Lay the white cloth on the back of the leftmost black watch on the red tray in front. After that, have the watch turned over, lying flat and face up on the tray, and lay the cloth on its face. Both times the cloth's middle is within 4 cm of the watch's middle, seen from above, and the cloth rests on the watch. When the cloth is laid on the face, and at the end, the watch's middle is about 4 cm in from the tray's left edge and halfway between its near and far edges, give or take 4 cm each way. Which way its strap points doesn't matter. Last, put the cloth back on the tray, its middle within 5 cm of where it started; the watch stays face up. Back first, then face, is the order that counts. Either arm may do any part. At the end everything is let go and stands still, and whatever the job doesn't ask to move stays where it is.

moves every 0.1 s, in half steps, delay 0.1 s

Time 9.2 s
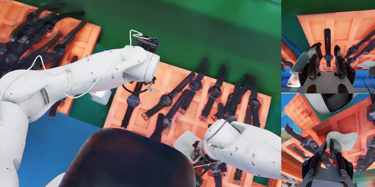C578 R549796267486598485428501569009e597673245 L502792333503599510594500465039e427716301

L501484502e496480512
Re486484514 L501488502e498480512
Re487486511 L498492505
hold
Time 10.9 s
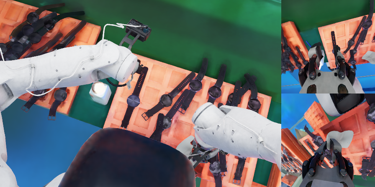C578 R549785265499594466436525572009e582660255 L494767341519594529585499448039e405705303

R492440529519530510492 L437448531520526486500
R488458524517526510492 L434460530515520488500
R487464522516522507492e498458473 L434470528512516491500
R487468522514520508492e491462478 L434476528510514492500
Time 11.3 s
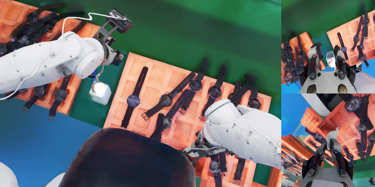C578 R546773271487597478450513586009e584649247 L482757347533587536574499433039e388699297

R498482512508510503492 L459488516505506496500
R493486516508512503492 L457490517505506496500
R485484523511518506492 L448486520508514493500
R484480530514520508492 L428484530510514492500
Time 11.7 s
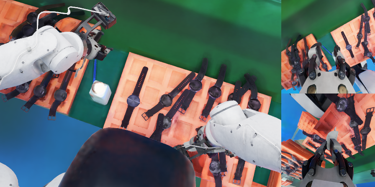C578 R544769274482597487460505591009e583644245 L473754351541583537568499427039e378695290

R490486519508512503492 L454492520505506496500
R480490531503514501492 L478500511
R467492552501522502492
R465494559500522500492
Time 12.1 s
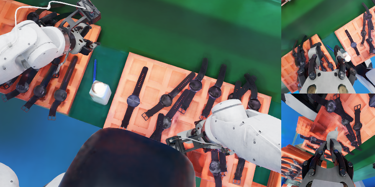C578 R540766280478597493472500596009e583643244 L465752354544581538565500424039e372691285

R466500556500520500492
R463506560500522500492
R460508563500522500492
R473506541500512500492
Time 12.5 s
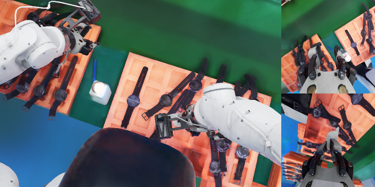C578 R533766292477597497488500599009e576644250 L465752354544581538565500424039e372691285

R476506542500514500492e487520522
R469508553500520500492e482526526
R457508564501522502492
R470506540501514502492
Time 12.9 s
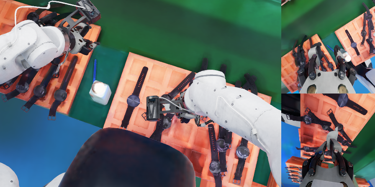C578 R527767302476597500501501600009e572648256 L465752354544581538565500424039e372691285

R473506541500514500492
R469506551500520500492
R458506564502522499492
R473506541500514500492
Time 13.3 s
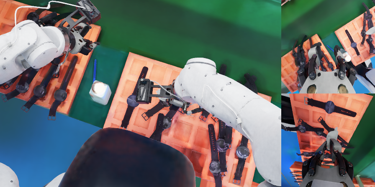C578 R521768312476597503515500599009e566652261 L465752354544581538565500424039e372691285

R471506541500514500492e484530519
R467508554500520500492e479538523
R454508563501522502492
R470506540501514502492
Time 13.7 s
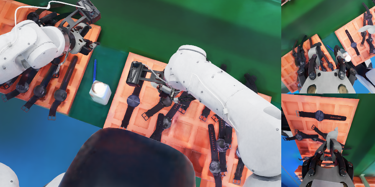C578 R515769322477597506528500596009e561658265 L465752354544581538565500424039e372691285

R470506540501514502492
R466510550498522501492
R456510558501524502492
R456522530501518502492
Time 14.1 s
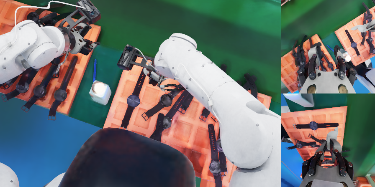C578 R509770332477597509540501591009e555664269 L465752354544581538565500424039e372691285

R457534504500512500492e485542512
R460544470e500536506
R462548453
R475534458
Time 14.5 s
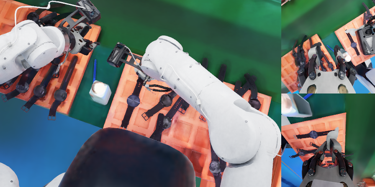C578 R501777332478597512547500588009e552671271 L465752354544581538565500424039e372691285

R478536459
R476544456
R479540457e510526503
R479538457e512530502
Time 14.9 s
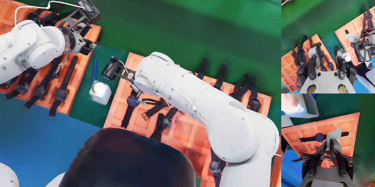C578 R497784324478597512547500588009e552673271 L465752354544581538565500424039e372691285

R475540454
R478532459
R482522464
R483518468
